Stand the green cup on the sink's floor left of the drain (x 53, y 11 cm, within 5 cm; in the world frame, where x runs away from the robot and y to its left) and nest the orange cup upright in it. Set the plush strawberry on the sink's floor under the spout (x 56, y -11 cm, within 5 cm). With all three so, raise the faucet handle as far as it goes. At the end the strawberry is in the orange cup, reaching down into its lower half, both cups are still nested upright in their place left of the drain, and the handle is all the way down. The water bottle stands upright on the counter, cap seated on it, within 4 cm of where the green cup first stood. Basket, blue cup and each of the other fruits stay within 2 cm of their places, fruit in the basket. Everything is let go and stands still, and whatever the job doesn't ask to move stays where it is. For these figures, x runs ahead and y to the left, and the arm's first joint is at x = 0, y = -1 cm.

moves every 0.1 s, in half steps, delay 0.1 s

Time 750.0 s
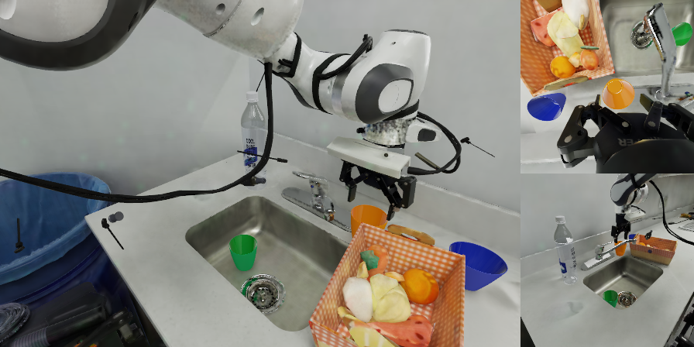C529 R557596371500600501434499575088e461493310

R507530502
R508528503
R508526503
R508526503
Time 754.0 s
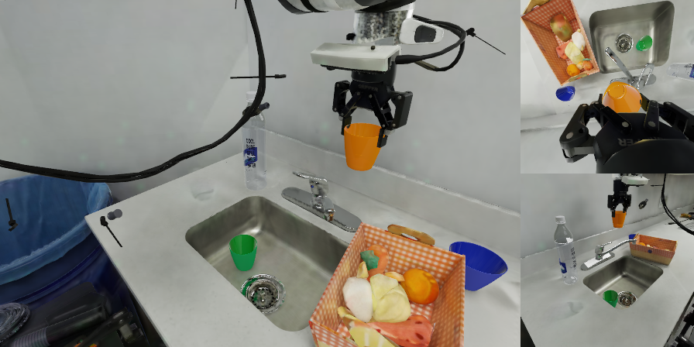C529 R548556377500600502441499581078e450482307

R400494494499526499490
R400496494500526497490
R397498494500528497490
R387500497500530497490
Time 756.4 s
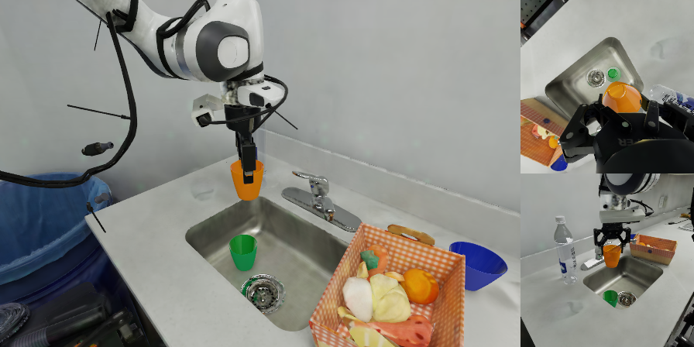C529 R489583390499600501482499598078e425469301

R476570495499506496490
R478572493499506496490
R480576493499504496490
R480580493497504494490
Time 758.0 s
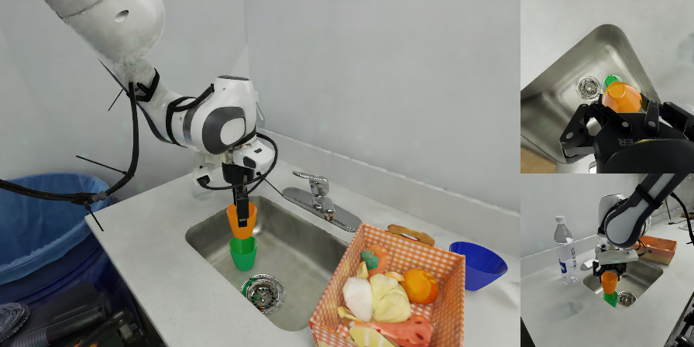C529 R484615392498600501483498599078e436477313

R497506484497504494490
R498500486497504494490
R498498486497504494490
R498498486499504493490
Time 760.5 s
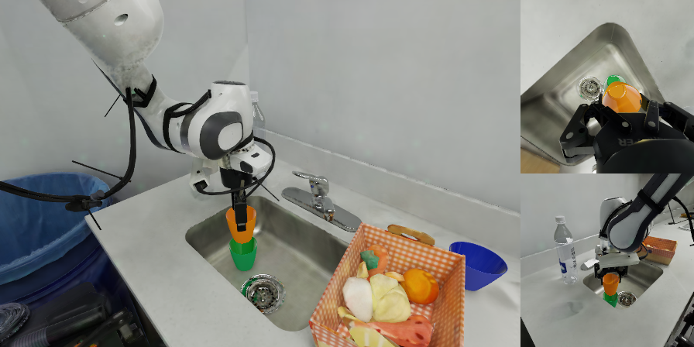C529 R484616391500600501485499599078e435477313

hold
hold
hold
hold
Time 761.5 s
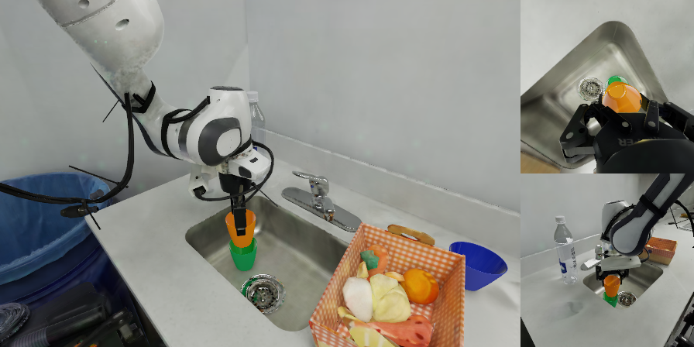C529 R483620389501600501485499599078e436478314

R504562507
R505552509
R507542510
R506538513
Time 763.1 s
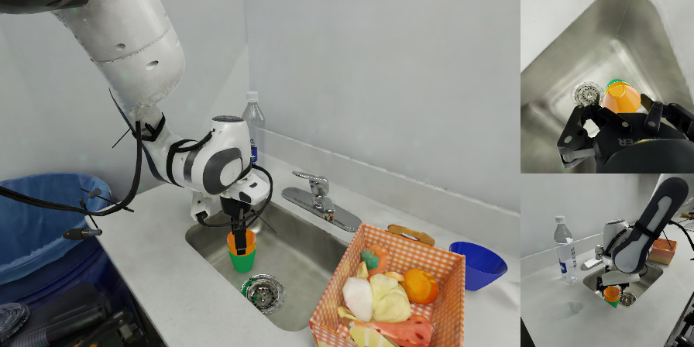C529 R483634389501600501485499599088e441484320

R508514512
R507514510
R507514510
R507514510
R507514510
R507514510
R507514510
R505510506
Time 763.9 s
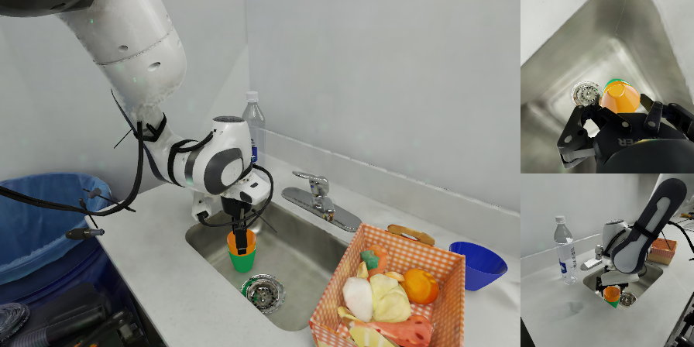C529 R483634390501600501485499599088e442485321

R503506503
hold
hold
R500496497
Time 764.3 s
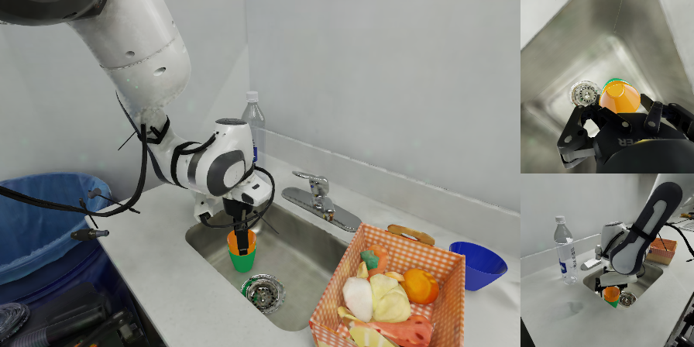C529 R484636390500600501485499599088e443486322

R500496497
hold
hold
hold
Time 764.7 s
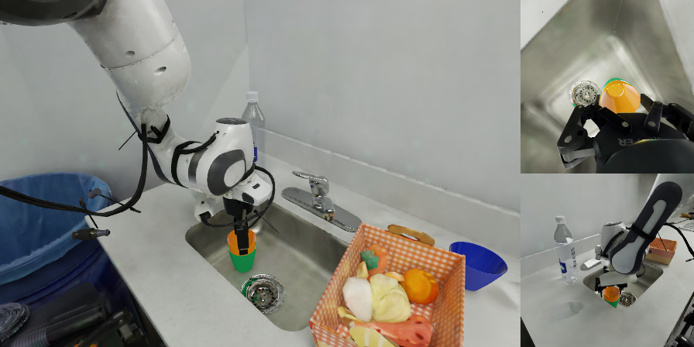C529 R484636390500600501485499599088e443486322

hold
R500450497
R502402496
R512360484503500497466
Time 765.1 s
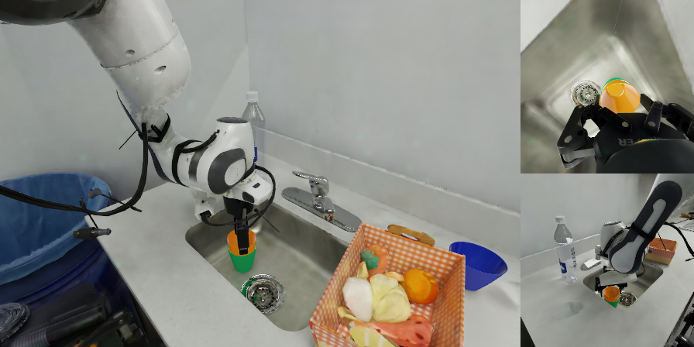C529 R484634390500600500485500599088e442485321

R520336468506498497466
R533336441511498498469
R539350418514496498479
R544364403514494498489
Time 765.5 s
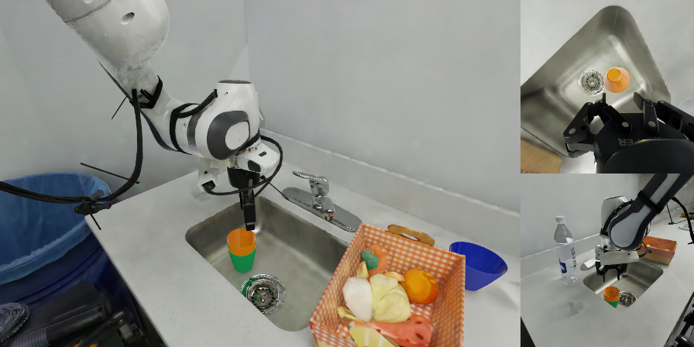C529 R491613389503600502485499599060e435476312

R545374397516492497500
R543376402516492497500
R543378404516492497500
R549382405517492495500
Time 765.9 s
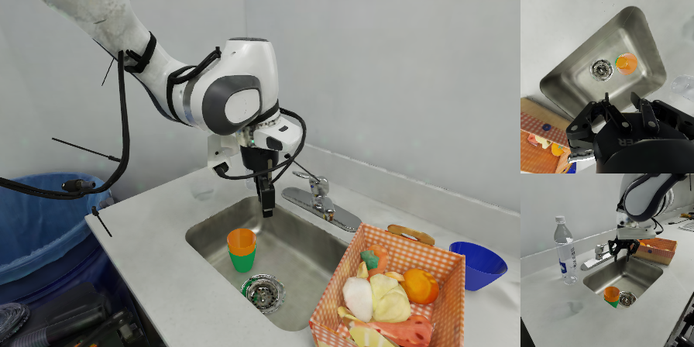C529 R502594376506599508484493598053e427469298

R554388405517490495500
R555414412517490495500
R553438422517492495500
R551458432516492497500
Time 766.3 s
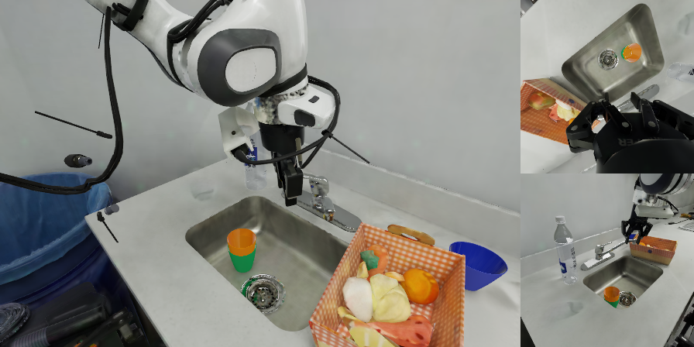C529 R513577363509598515481487597053e420465289

R534478451511492498500
R539488454511492498500
R549494456513492496500
R565494452516492494500
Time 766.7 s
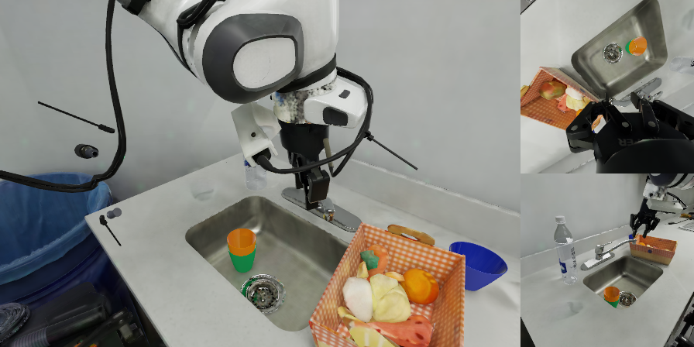C529 R520574355510598519479483596053e419465286

R559494460514494495500
R570498461515494492500
R577504463515494492500
R587508459516494491500
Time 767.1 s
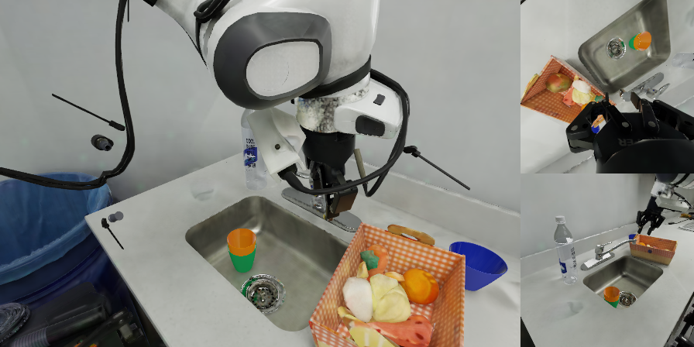C529 R528572347511596525477478595053e421465285

R575510467512496492500
R582518469513496491500
R586524470513494491500
R592528470515494489500
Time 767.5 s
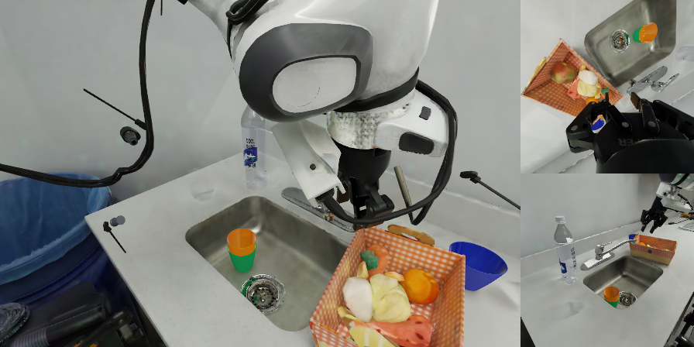C529 R537573341512595530475474593053e425466286

R581526473512496489500
R563538489509496492500
R548544505506498492500
R538546515505498493500
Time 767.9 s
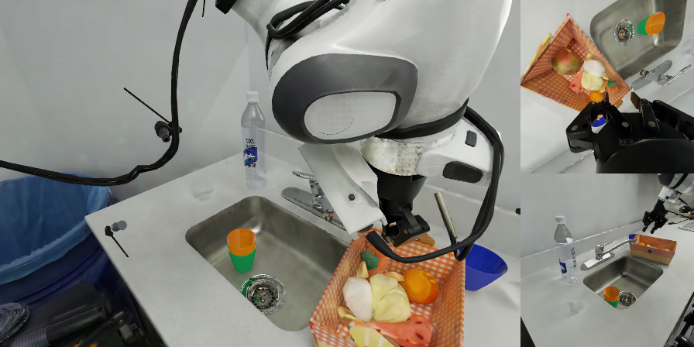C529 R545577337514593534473471592053e432468288

R533544516505498493500
R529538514505498493500
R528530513505498493500
R525524510505500493500
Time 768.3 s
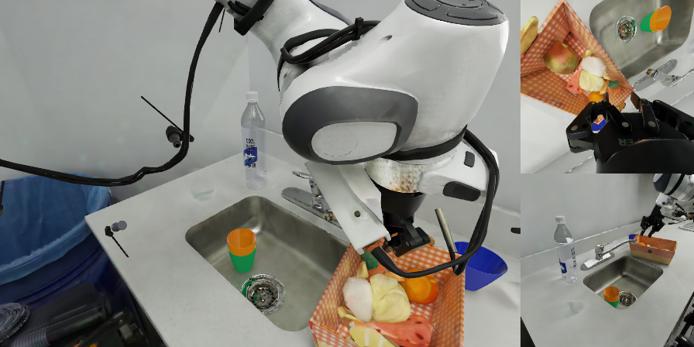C529 R548583338513593534473470592053e437470290

R524522508505500493500
R524520508505500493500
R524522508503500494500
R522518507503500494500
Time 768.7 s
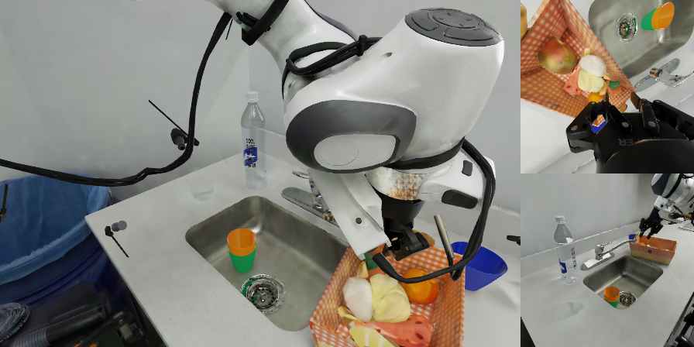C529 R549586339513593534473470591053e439471291

R521512505505500493500
R518508502505500493500
R517504501503500492500
R517504501503500492500
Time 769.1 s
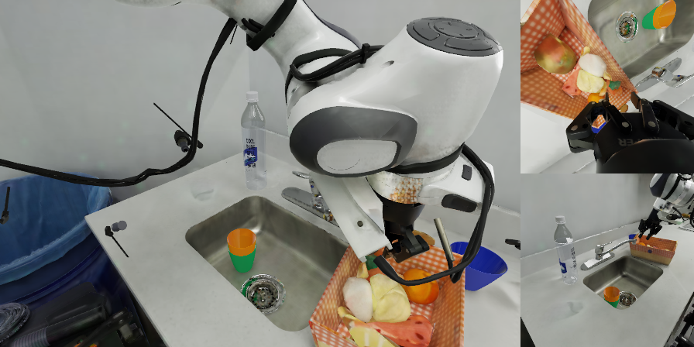C529 R549587340513593534473470592053e440472292

R515504502505500493500
R514504501503500494500
R514504501503500494500
R514504501503500494500
R514504501503500494500
R514504501503500494500
R511506501503498494500
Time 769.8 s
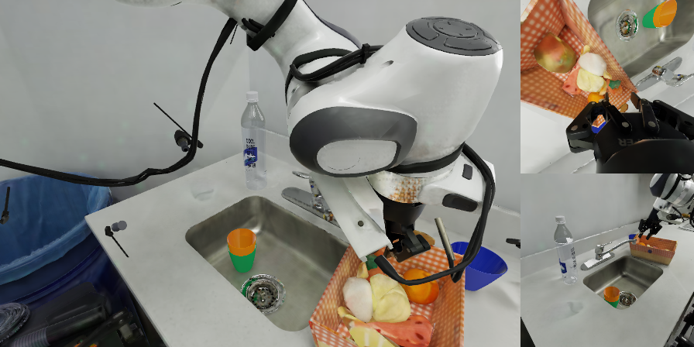C529 R550587340514593534473470591053e440472292

R510504499
R506504497
R504500499
hold
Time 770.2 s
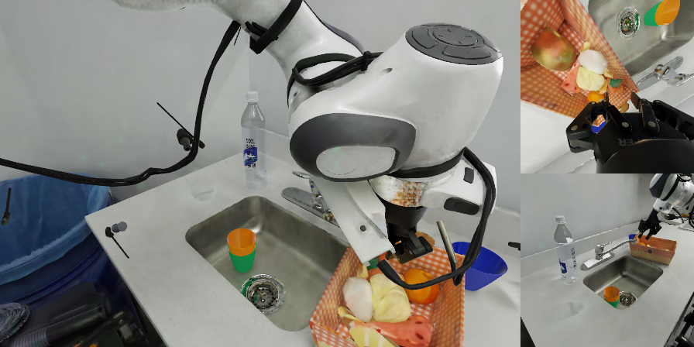C529 R551588340515592535472470591053e441472292

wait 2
R507522507
R513544515
R515558519
R515564522
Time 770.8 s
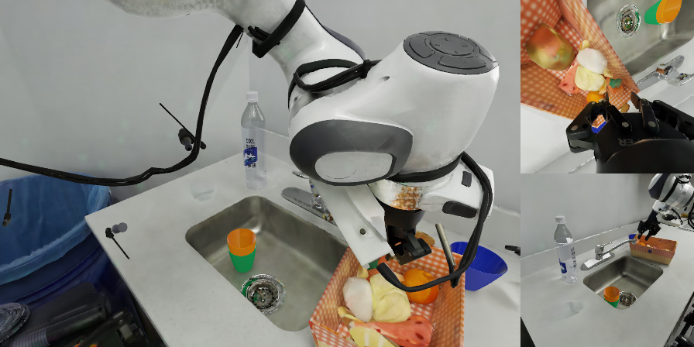C529 R552590341516592536471469591053e442473293

R513546515
R512538513
R512528513
R511526512
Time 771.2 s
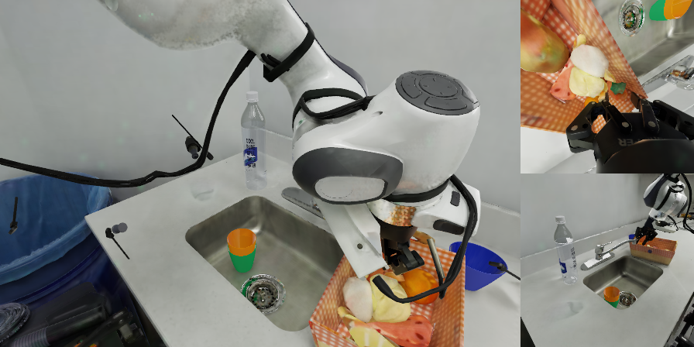C529 R553598344515592535472470591053e447477295

R508518509
R507518507
R507516507
R507516507
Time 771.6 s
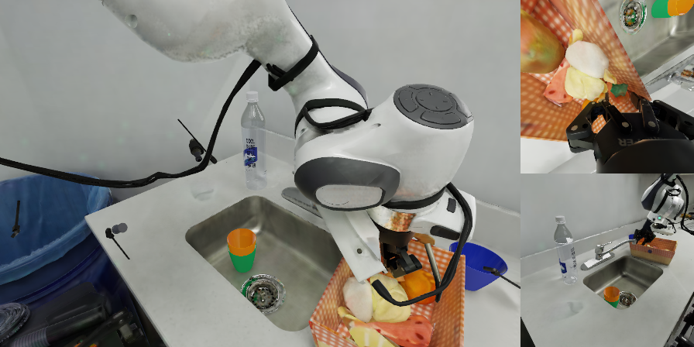C529 R554601345515592536472470591053e450478297

R507516507
R507518507
R505516506
R504510504
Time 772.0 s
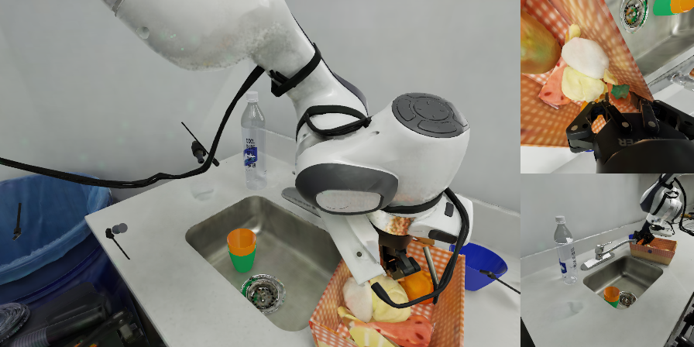C529 R554604346515592536472470591053e451480297

R503506503
hold
hold
R499502501500500500460
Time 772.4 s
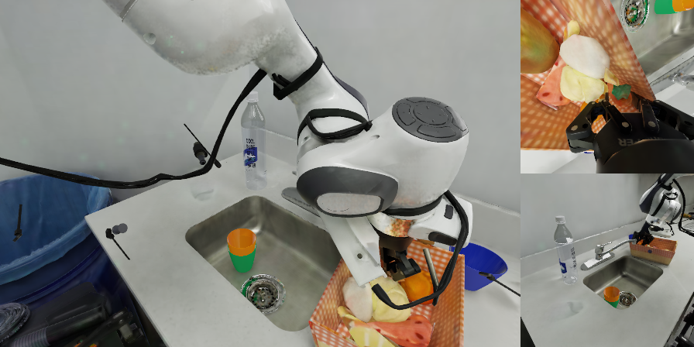C529 R555605346516592536472470591053e452480298

R499502501500500500460
R499500501500500500460
R500500500500500500460
R500500500500500500460
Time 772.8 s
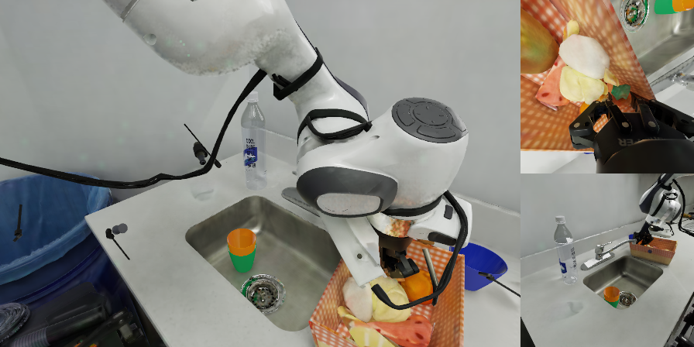C529 R555605347515592536472470591041e452480298

R500500500500500500460
R500500500500500500460
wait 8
R495470488
R490440477
R479404465
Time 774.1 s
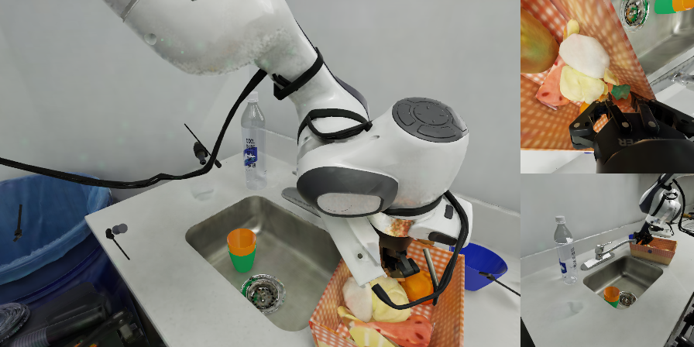C529 R555604346516592536472470591041e451480297

R465376456
R446354449
R429346446
R403352453497504506490
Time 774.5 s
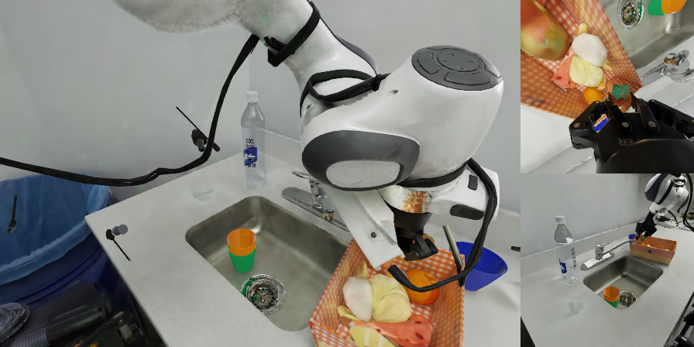C529 R556588343518591537470469590041e444475293

R410398463497506506490
R394410469495508507490
R385442480493516507490
R376458491490524507490
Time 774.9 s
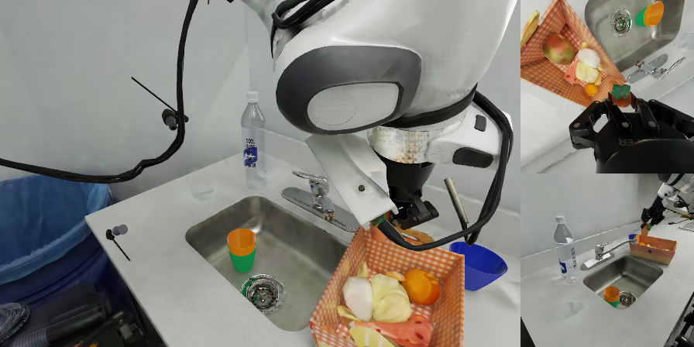C529 R548571340519591537471469590041e430468287

R367470502490530507490
R392482500490526504490
R397494502491528502490
R398506504492530500490
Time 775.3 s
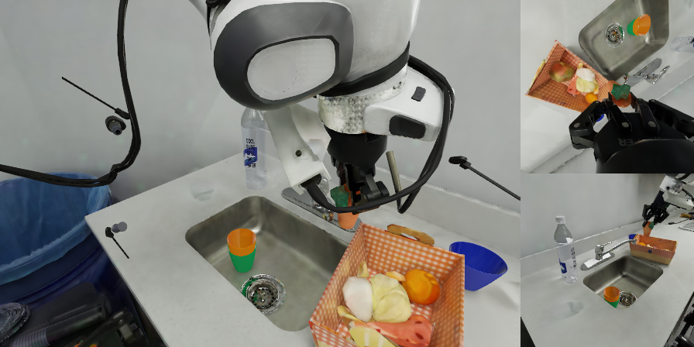C529 R534566342519593532482471594041e418464283

R392514509492534500490
R412512504492526500490
R422530506493524498490
R435548505493526498490
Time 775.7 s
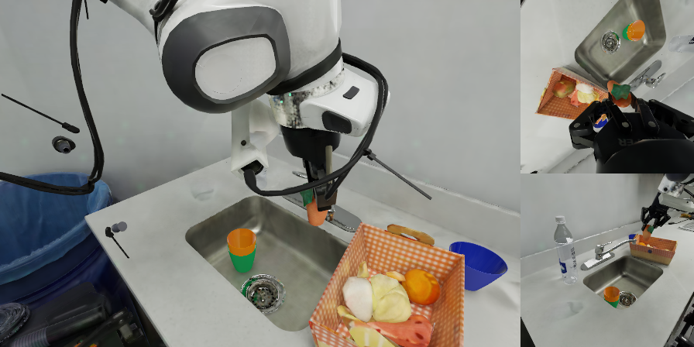C529 R523568346522594527494474596041e410463282

R439564510493528498490
R454580512492526500490
R473590511493522498490
R490598509494520500490
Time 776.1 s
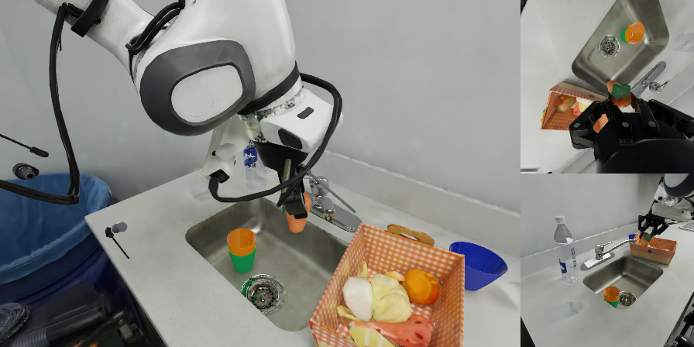C529 R516576350525594522504476597041e409463283

R498580504494516500490
R503582506496516501490
R505584509494516500490
R506592516494516500490
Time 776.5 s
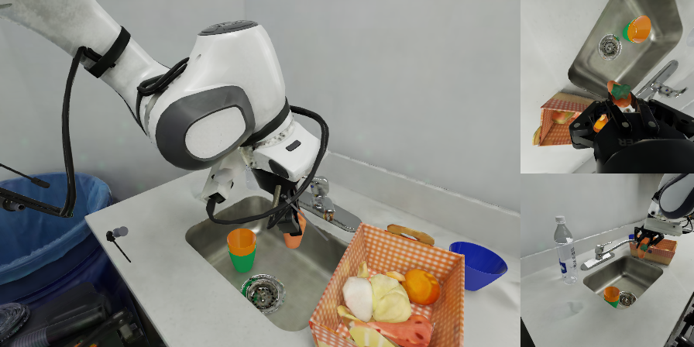C529 R515588352527595518511478597041e417465287

R504574513497514500490
R508578517499514501490
R513580518499514501490
R517590519497516500490
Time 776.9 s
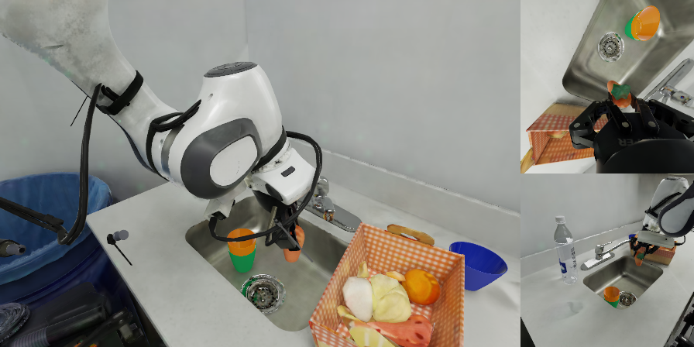C529 R515599354528595515516480597041e427467291

R515576513497514500490
R518582516499510501490
R519584518499506501490
R523592520
